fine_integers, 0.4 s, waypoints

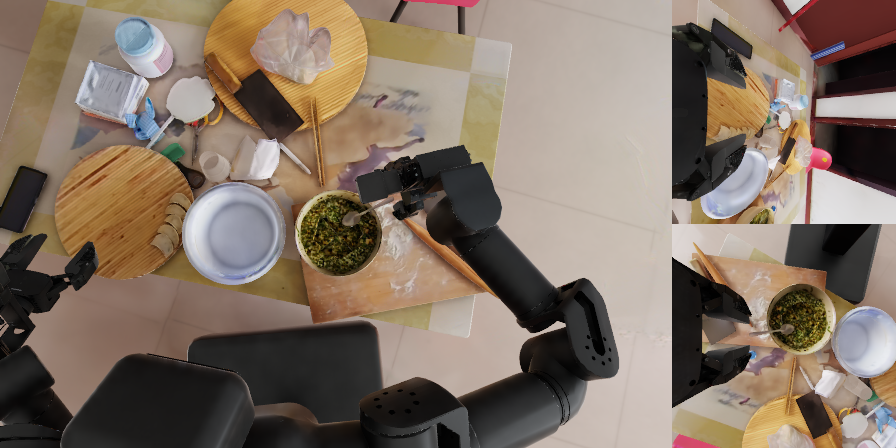R 406 -313 198, 5 19 -98, 98 17 8, 43. L 371 338 273, 79 -21 -58, -26 -96 -1, 82. Camera 193 -167 1152, 17 -2 -99, -10 -100 0
40628,-31332,19760,-19572,-23322,-2653,4286,37089,33804,27306,26682,-3661,13876,8240

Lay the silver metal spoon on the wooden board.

41192,-30857,17688,-17854,-24901,-1033,3612,37089,33804,27306,26682,-3661,13876,8240
